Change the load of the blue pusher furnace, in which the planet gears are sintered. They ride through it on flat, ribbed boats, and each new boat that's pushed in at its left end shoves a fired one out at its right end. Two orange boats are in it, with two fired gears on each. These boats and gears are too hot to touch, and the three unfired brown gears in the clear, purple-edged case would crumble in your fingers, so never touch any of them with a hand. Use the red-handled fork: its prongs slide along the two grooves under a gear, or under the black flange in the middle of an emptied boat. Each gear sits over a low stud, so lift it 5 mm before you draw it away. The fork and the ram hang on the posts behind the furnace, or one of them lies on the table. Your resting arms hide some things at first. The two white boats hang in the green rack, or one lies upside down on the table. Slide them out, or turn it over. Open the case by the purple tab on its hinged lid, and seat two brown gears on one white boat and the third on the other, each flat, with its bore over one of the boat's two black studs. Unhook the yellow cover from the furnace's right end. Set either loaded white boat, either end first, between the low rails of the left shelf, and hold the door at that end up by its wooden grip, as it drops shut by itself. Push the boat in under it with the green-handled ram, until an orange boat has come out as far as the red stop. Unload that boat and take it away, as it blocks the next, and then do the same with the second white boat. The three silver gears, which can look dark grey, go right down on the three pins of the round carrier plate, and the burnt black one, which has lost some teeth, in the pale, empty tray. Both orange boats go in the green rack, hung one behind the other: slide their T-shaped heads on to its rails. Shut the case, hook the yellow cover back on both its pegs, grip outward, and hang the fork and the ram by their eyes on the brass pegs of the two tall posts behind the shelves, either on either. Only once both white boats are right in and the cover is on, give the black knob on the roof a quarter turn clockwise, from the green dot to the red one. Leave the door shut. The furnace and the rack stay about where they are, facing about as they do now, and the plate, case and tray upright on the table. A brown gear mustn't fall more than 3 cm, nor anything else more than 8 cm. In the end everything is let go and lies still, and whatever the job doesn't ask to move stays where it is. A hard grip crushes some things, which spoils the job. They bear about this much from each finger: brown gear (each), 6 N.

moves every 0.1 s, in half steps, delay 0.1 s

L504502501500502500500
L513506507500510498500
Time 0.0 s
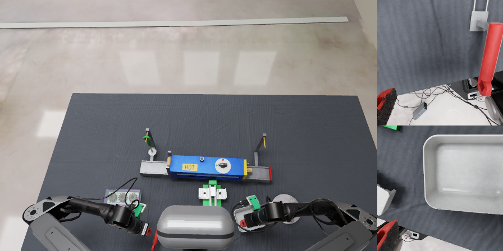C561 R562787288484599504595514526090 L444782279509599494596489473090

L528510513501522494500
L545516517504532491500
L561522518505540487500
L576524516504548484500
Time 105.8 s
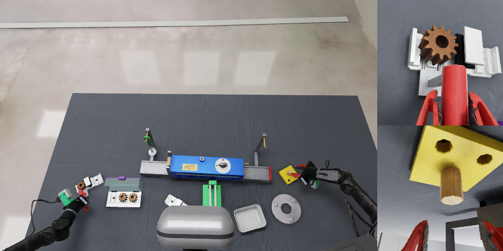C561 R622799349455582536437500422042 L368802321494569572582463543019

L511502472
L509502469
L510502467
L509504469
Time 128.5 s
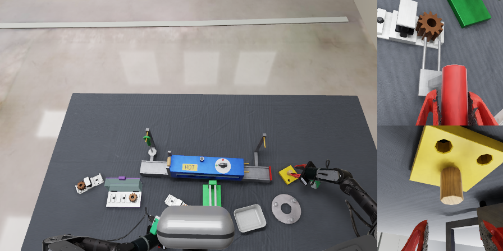C561 R622799349455582536437500422042 L476790281559569542579462451019

L487500501500494500490
L451496507498478500490
L408490509496462501490
L374486504497454503490
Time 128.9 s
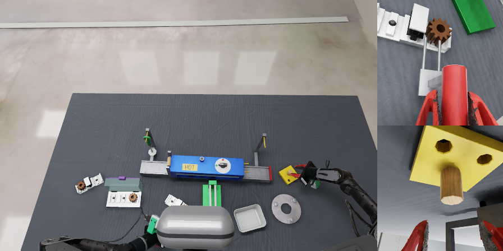C561 R622799349455582536437500422042 L471788283556568548583460460019

L369478498499456506490
L385478490498464508490
L422482490499478506490
L461494491499492506490
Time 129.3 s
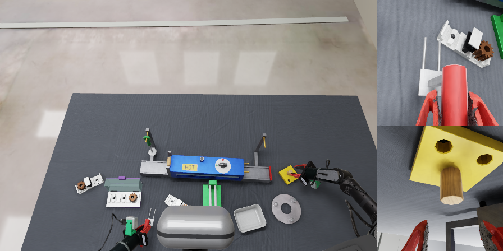C561 R622799349455582536437500422042 L450783284540568561591460485019

L485500494
L497502497
L497502497
L499502498
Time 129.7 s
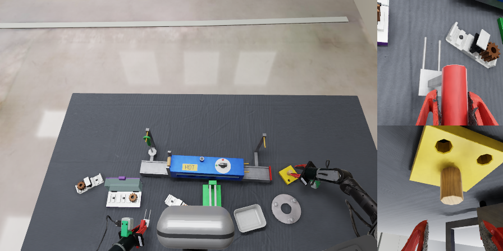C561 R622799349455582536437500422042 L448782284538569562591461487019

L499502498
hold
L488508506
L464522521500492500490
L425538540501484502490
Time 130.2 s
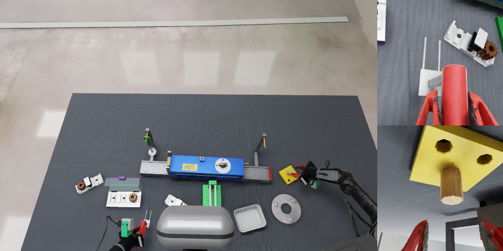C561 R622799349455582536437500422042 L446784284539569562591459489019

L398540552503482507490
L388532548502484509490
L414518536503488507490
L452506520503494507490
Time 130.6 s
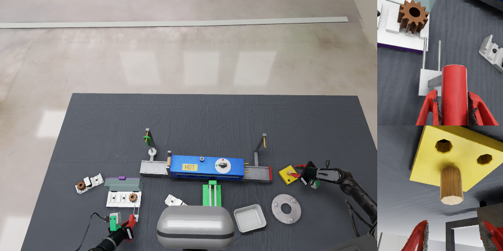C561 R622799349455582536437500422042 L431790291532569565592460498019

L484500509
L497498505
L499498504
L499498504
L499500504
hold
